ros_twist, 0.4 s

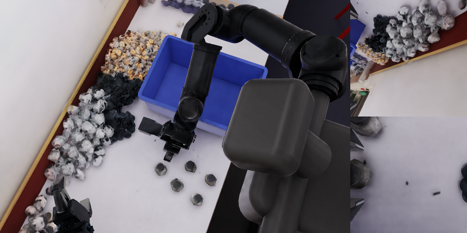R 293 -77 32, 10 1 -99, -1 -100 -1, 68. L 472 184 303, 50 -72 -48, 49 -23 84, 105. Camera 166 212 1195, 13 -33 -93, -93 -37 0

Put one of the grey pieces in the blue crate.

right_twist: {linear: {x: -0.001, y: 0.001, z: -0.012}, angular: {x: -0.01, y: -0.01, z: 0.01}}
right_gripper: {position: 0.025}
left_twist: {linear: {x: 0.000, y: 0.000, z: 0.000}, angular: {x: 0.00, y: 0.00, z: 0.00}}
left_gripper: {position: 0.105}
